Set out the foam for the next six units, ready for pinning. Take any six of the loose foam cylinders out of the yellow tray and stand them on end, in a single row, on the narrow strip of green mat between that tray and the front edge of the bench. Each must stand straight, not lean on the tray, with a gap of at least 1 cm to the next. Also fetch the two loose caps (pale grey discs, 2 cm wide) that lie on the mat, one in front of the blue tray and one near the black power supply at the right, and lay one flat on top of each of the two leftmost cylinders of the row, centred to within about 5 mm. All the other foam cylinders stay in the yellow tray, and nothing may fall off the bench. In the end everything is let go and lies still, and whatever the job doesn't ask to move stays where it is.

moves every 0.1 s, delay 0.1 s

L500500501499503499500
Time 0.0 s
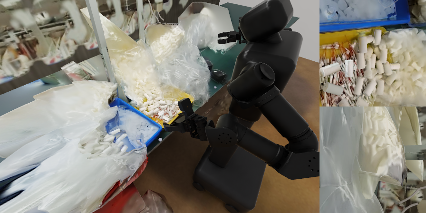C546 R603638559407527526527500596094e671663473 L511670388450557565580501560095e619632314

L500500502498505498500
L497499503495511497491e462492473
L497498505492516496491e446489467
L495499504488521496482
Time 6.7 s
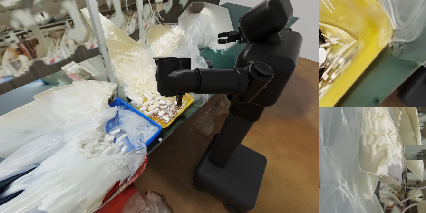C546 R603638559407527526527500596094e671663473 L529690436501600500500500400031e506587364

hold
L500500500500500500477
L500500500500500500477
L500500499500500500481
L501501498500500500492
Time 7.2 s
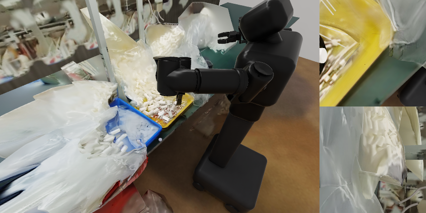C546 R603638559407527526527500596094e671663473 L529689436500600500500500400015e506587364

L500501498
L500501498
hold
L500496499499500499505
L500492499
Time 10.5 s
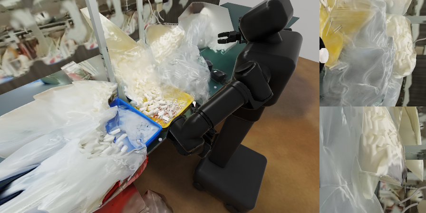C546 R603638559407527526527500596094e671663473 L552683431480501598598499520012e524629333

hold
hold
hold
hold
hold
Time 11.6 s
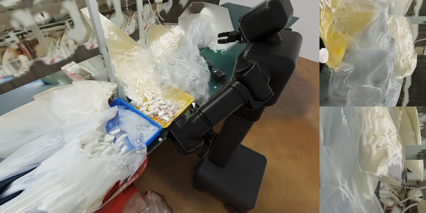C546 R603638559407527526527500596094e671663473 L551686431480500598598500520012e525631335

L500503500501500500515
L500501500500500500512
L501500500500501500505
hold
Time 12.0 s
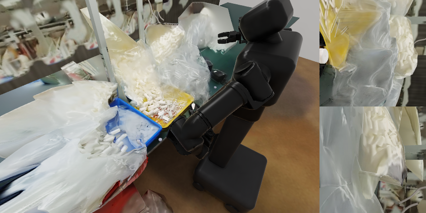C546 R603638559407527526527500596094e671663473 L551688431480500598598500520025e525633336

hold
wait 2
L500496499498500500500
L500493497497500499500
L501484494491500498500
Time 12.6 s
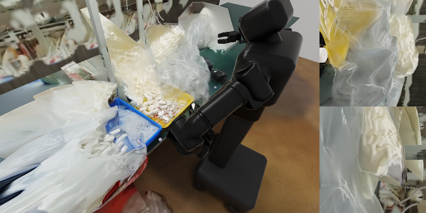C546 R603638559407527526527500596094e671663473 L551687431481501598598500519026e525630334

L501478493486500497500
L493472493481502496500
L486473495477506496500
L473477496478509497500
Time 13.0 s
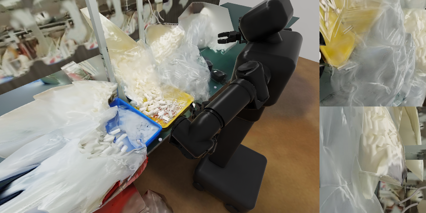C546 R603638559407527526527500596094e671663473 L551682427486527595599500515026e528613318

L477481500489506499500
L470485499488509501500
L466496494480517501500
L451491494479519505500
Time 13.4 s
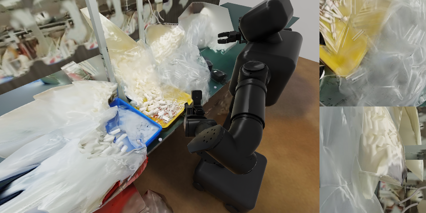C546 R603638559407527526527500596094e671663473 L542679424503552585600497499026e544599302

L452493495479520507500
L454495495479521508500
L458497496479521509500
L459498496479521510500
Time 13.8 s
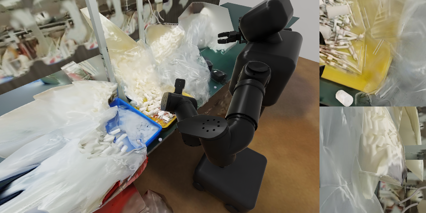C546 R603638559407527526527500596094e671663473 L526678420521577560595498469026e535597308

L465499496480521512500
L467500496480520513500
L473501496481520514500
L475502497482521515500
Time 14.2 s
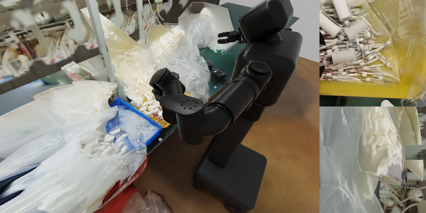C546 R603638559407527526527500596094e671663473 L513679417520594527581500442026e520595323

L482503497484519514500
L485503497487516514500
L491503498492511510500
L496502499495508506500
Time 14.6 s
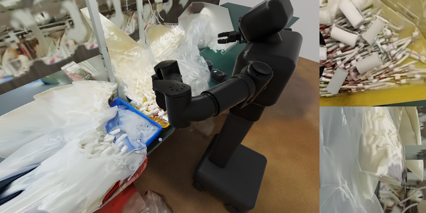C546 R603638559407527526527500596094e671663473 L505680416504600504564500423026e513593334

L498501499497504503500
hold
hold
hold
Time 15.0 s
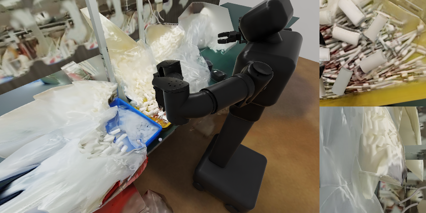C546 R603638559407527526527500596094e671663473 L504680415500600500560500420026e512592337

hold
L501504500500499500500
L501509500
L502517499500498499500
L502521498500497499500
L503518497
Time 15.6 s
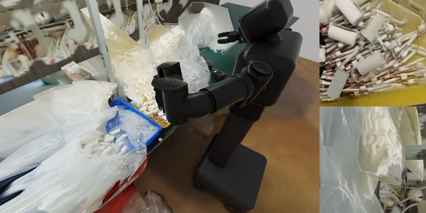C546 R603638559407527526527500596094e671663473 L504684416500600500562501421026e512593337

L503513497
L502507498500500500482
L501504498500500500482
L500502499500500500486
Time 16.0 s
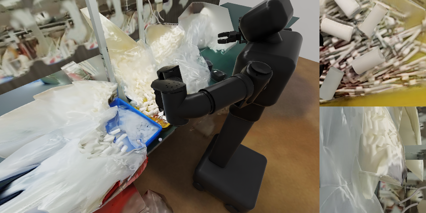C546 R603638559407527526527500596094e671663473 L505689415500600500563500422018e512595338

L500502500500500500495
hold
hold
L500496500500500500505
L500492500
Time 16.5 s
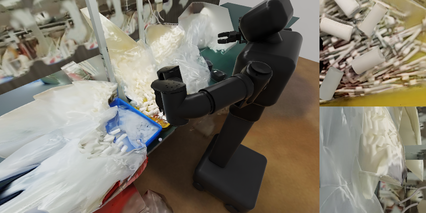C546 R603638559407527526527500596094e671663473 L505689415500600500563500422012e512595338

L501484500502498497500
L502478501505496494500
L504477503509492491500
L507479504512489489500
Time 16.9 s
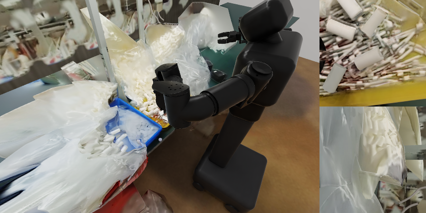C546 R603638559407527526527500596094e671663473 L506683415507600505566499425012e514594333

L510487504515484487500
L513493504517481486500
L516497503518481486500
L518497504519481487500
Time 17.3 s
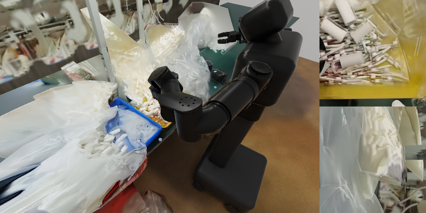C546 R603638559407527526527500596094e671663473 L511678417521593530581500442012e522595321

L521497503520480489500
L523498503520480490500
L528499502520480491500
L530500503521480492500
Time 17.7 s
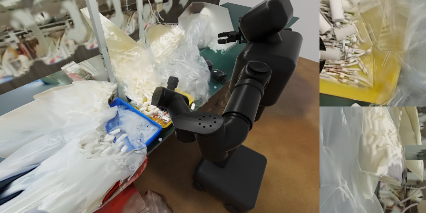C546 R603638559407527526527500596094e671663473 L519676419520576562595501467012e535597307

L533500503522480494500
L535501502521480495500
L538502502521481496500
L539502503521481497500
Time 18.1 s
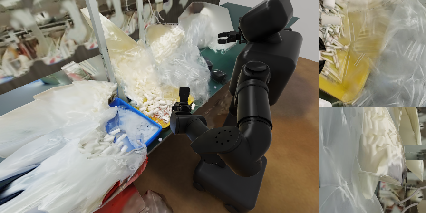C546 R603638559407527526527500596094e671663473 L530675422501550587600503497012e547599300

L535508501522483498500
L527512501518489501500
L522514497512495500500
L518514498514497500500
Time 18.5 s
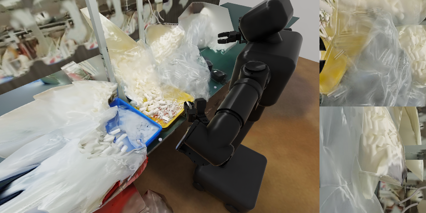C546 R603638559407527526527500596094e671663473 L540675424480522596598502520012e532606312

L514517498516497501500
L510517501513499502500
L504514500508500502500
L500507500504500501500
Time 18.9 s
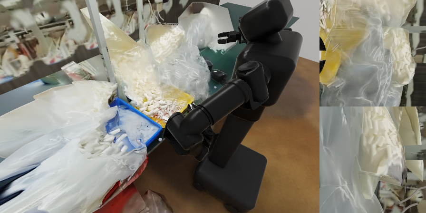C546 R603638559407527526527500596094e671663473 L545680423477502597597500523012e521621331

L499503500
hold
hold
hold
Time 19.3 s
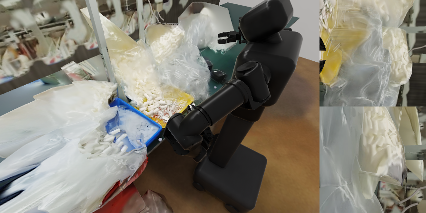C546 R603638559407527526527500596094e671663473 L545681423477500597597500523012e522624333

L500503501
L500506500
L500508500
L500510500
L500507500500500500515
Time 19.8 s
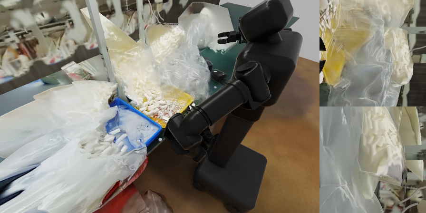C546 R603638559407527526527500596094e671663473 L544683423477500597597500523012e522626334

L500504500500500500515
L500501500500500500512
L500500500500500500505
hold
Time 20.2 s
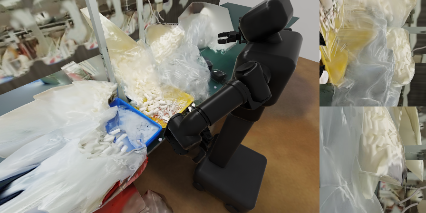C546 R603638559407527526527500596094e671663473 L545685423477500597597500523025e522627335

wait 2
L500496499499500500500
L501493497497500499500
L500487494491500498500
L501482493487500497500
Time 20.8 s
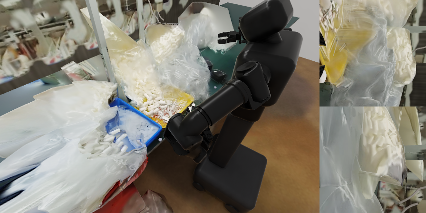C546 R603638559407527526527500596094e671663473 L545683422477504597597500523025e523623330

L495479498482502496500
L489485500481503498500
L489482505488502497500
L483483513486505496500
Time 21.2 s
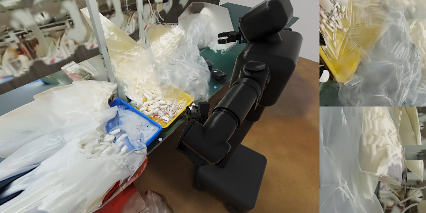C546 R603638559407527526527500596094e671663473 L544680420483530594598501517025e534604309

L475488518479511497500
L465488521476514500500
L464489525475517502500
L464491526474515504500
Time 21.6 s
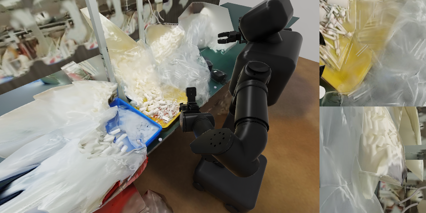C546 R603638559407527526527500596094e671663473 L536679426500560580600497502025e544600303

L464493525474512505500
L465495522473507506500
L466498520471504506500
L471499518471500505500
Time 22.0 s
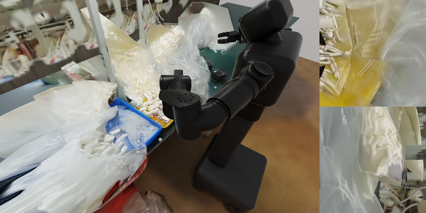C546 R603638559407527526527500596094e671663473 L524679433507587549599498489025e518592329

L473500517471495505500
L478501513475493504500
L482501511479492503500
L487502505485493501500
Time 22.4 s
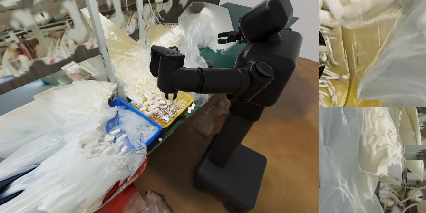C546 R603638559407527526527500596094e671663473 L515680438501599512600499496025e507580364

L491501503490495501500
L495501500495497501500
L498500501
hold
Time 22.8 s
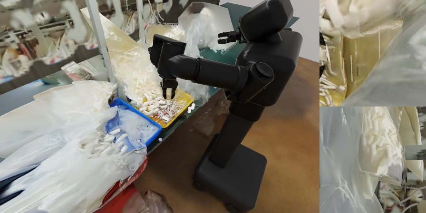C546 R603638559407527526527500596094e671663473 L513680439500600500600500502025e508578377

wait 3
L501505499
L501510499500499500500
L503517499
L504521498500499499500
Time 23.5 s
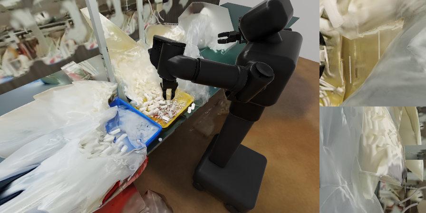C546 R603638559407527526527500596094e671663473 L513683440500600500600500503025e508579377

L505518498
L505512499
L502507500500500500483
L502504499500500500483
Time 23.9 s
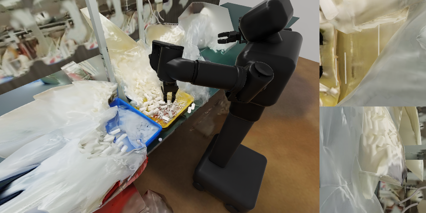C546 R603638559407527526527500596094e671663473 L514688439500600500600500504024e507582377

L501502499500500500486
L501502499500500500494
L501502499
hold
